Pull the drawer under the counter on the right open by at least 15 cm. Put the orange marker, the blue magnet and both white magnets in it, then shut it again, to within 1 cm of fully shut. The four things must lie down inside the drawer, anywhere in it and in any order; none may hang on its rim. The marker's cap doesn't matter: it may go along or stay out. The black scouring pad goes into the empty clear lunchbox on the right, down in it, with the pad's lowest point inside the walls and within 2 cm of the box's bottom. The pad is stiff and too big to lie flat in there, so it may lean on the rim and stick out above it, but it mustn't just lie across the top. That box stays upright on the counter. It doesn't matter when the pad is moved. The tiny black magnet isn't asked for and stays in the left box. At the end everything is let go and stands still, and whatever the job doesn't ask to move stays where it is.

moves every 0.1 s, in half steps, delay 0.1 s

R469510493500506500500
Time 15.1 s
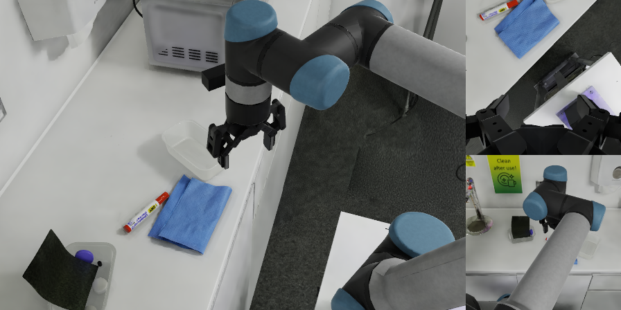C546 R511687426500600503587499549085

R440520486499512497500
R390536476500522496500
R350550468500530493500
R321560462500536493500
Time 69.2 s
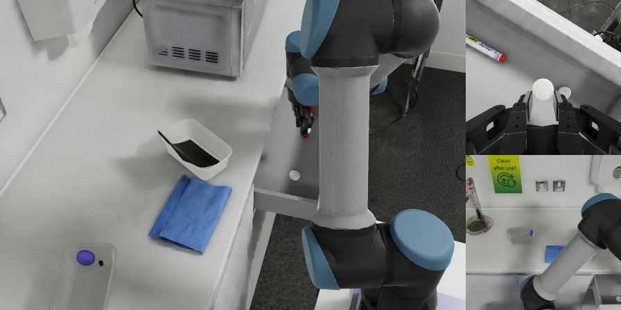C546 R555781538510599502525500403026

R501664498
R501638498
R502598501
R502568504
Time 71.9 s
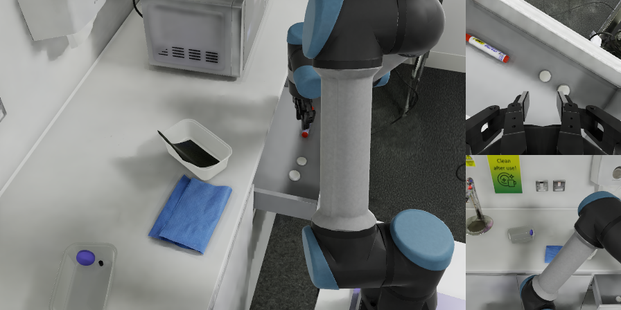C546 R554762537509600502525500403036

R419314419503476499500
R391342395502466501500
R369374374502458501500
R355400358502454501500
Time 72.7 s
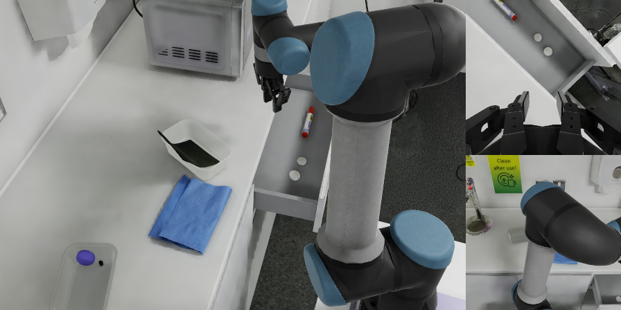C546 R525730511508599507552502415040

R337462335500452500500
R338472333499452502500
R336484332501452503500
R336490332501452503500
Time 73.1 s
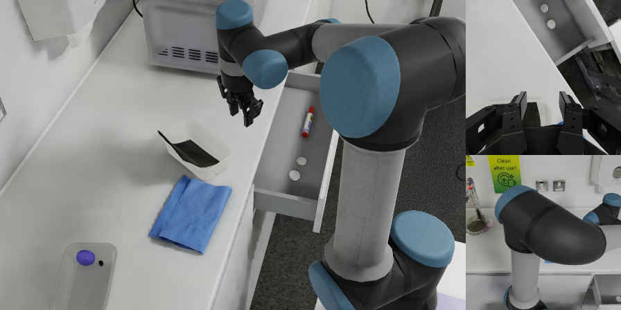C546 R505726492506600508568502427042

R337496330502452501500
R336498332502452501500
R336504332502452501500
R335510334502452501500
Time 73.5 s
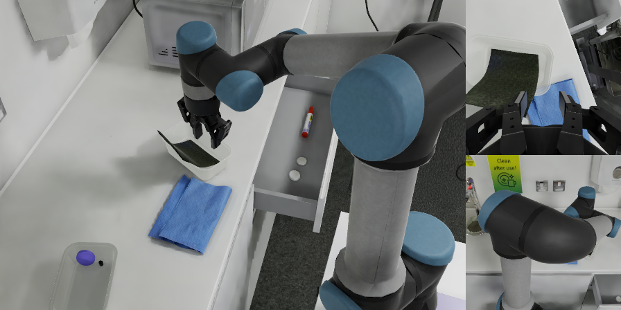C546 R486725472503600509582503443042

R336522336502452501500
R336530336502452501500
R338544340502452501500
R338554340502452501500
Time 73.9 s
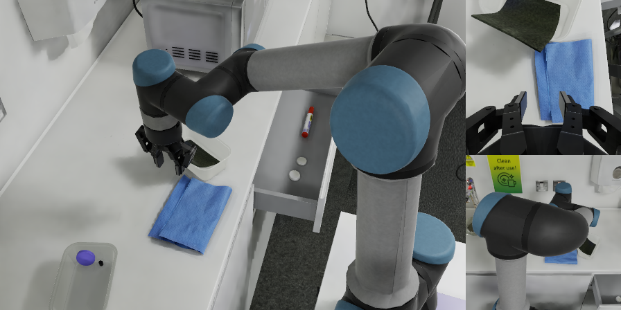C546 R466728453501599510592504460042

R340562341502452501500
R340568344502452501500
R345568347502452501500
R351568353502454501500
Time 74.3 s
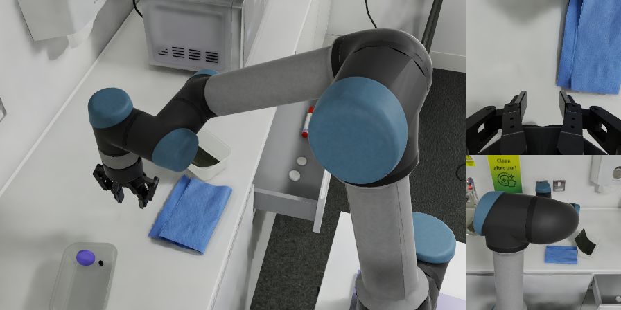C546 R446736434498599511598504479042

R371560370502460501500
R388554388502466501500
R418540416502474501500
R441528440500482500500
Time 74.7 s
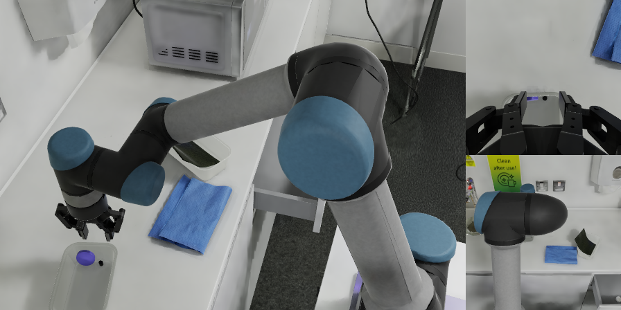C546 R431743419496599511600505495042

R464518463500488500500
R479510477500494500500
R489506488
R495502492
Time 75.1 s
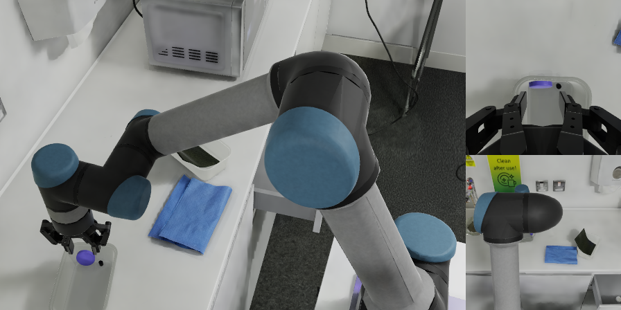C546 R427745415495599511600505500042

R496502495
R498500496
hold
hold
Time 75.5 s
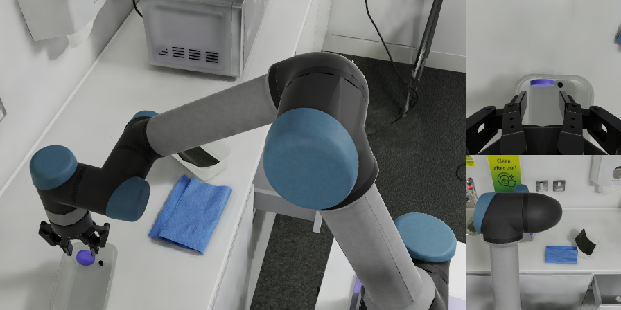C546 R426745415495599511600505500042

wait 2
R502518504
R503536507
R503546507
R505552508
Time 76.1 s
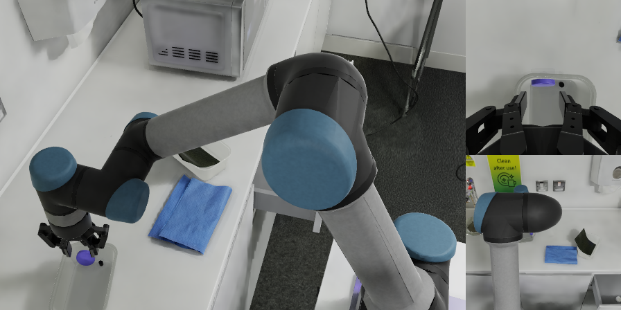C546 R426747415495599511600505500042

R507546507
R508540505
R511536505
R512532503
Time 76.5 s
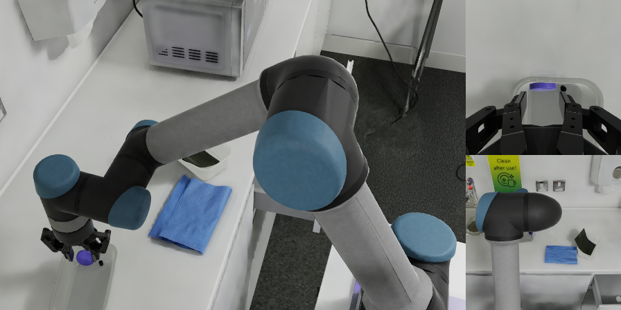C546 R426751415494599511600506500042

R515534502
R513530501
R511524502
R511516502
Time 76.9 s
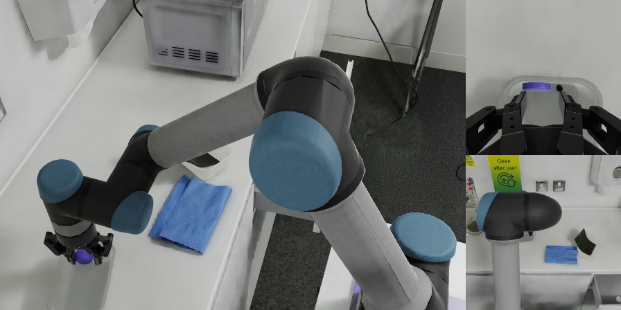C546 R427755415495599511600505500042

R508512503498500499460
R508508503498500499460
R506508501498500499460
R506506501
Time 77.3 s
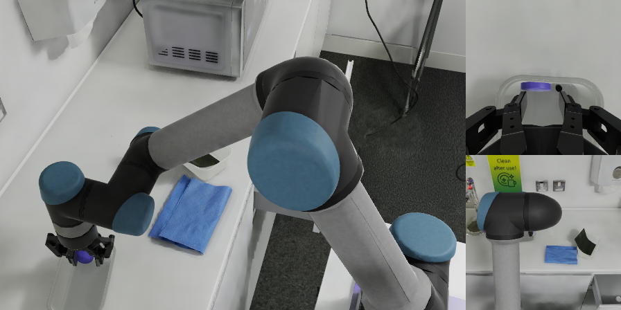C546 R427755415495599510600505500027

R506506501500500500473
R504504500500500500487
hold
hold
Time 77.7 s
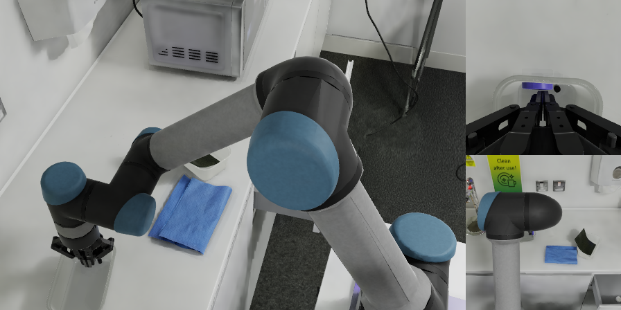C546 R428756416495599510600505500001

hold
hold
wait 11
R499478502500500500514
R499460502500500500514
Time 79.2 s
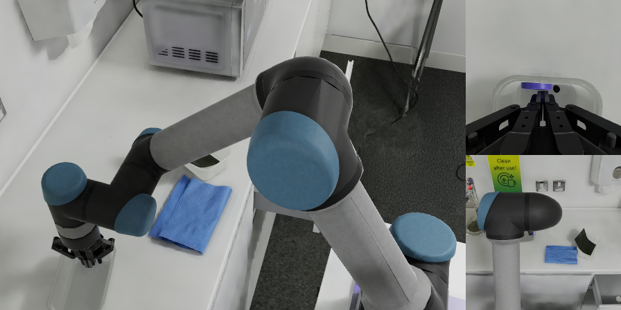C546 R428756416495599510600505500001

R499440502500500500533
R500428500500500500533
R500432500500500500529
R500440500500500500527
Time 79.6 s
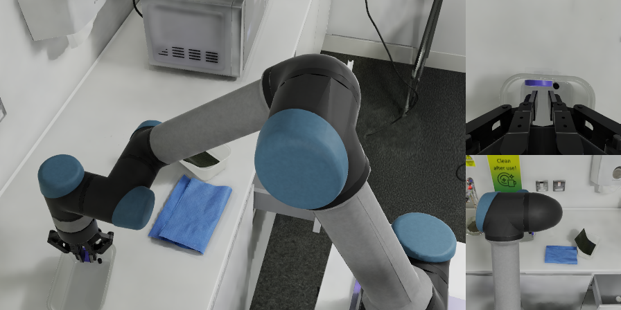C546 R428749416495599510600505500029

R500458500500500500513
R500474500500500500508
R500486500
R500492500
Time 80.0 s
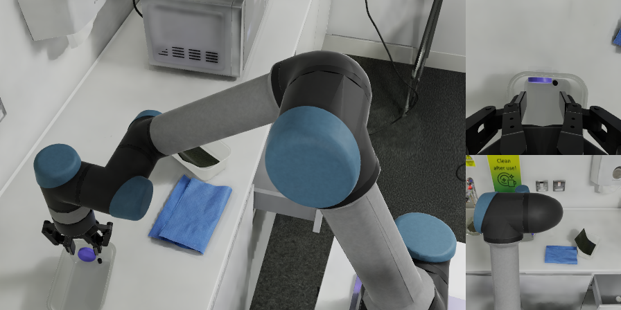C546 R428745416495599510600505500042

hold
hold
hold
hold
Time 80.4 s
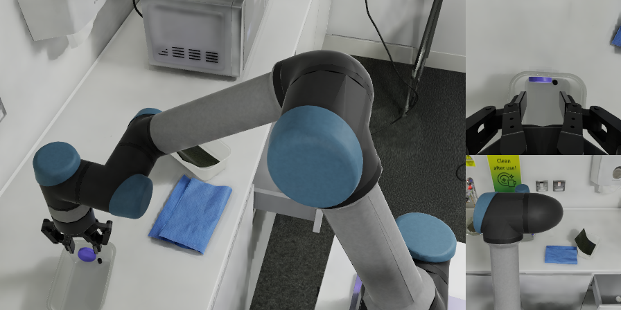C546 R428744416495599510600505500042

hold
R496518510500504500500
R494532517500508500500
R494548517500508500500
R498558515500508500500
R501556510
R506552506
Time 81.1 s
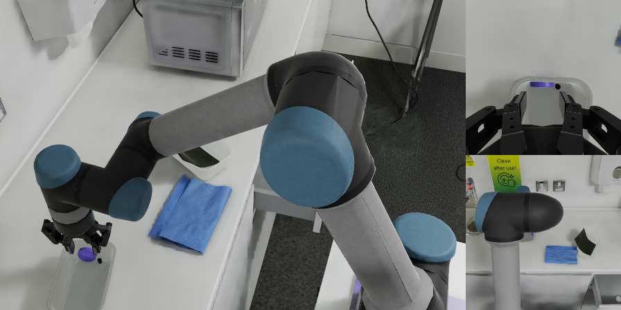C546 R427748417494599511600506497042

R508546503
R511542502
R511540502
R512538503
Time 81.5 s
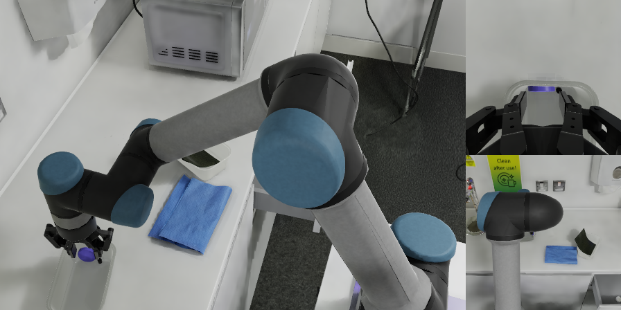C546 R427752418494599511600506496042

R511532502
R511524502
R509520501499500497460
R507516500499500497460
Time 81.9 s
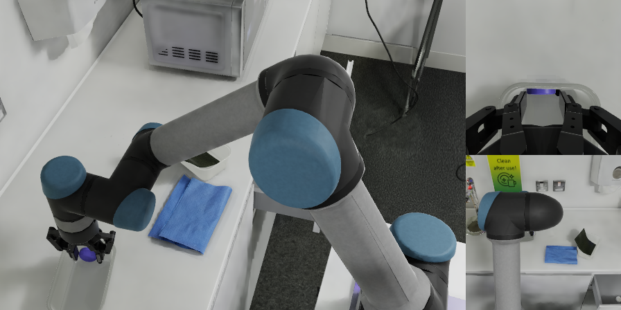C546 R427754418494599511600506496042

R507514500499500497460
R507514500
R507510500499500497464
R507510500499500497464
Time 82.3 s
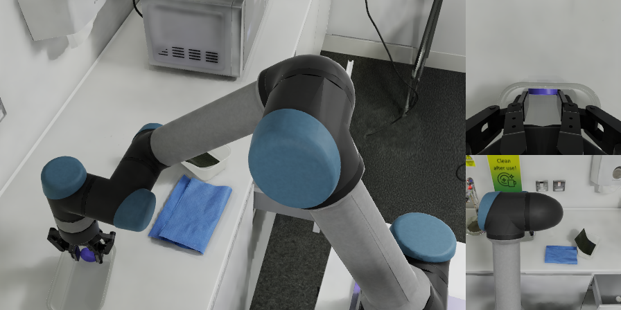C546 R427754418494599511600506496036

R507510500499500497464
R507510500
R507510500
R507510500
R507476497
R508442495
R509390496
R508344498
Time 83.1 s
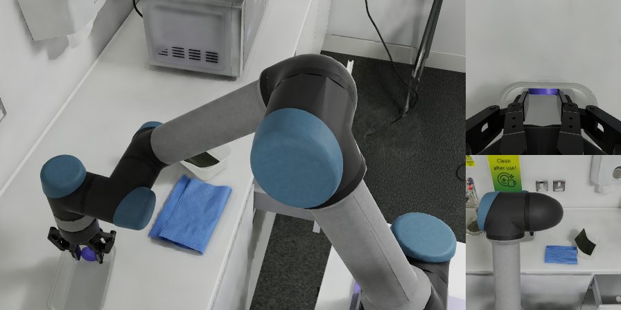C546 R428751417495599511600505496036

R537334528497500501490
R564338556493502500490
R597378593490504501490
R622418623488506500490
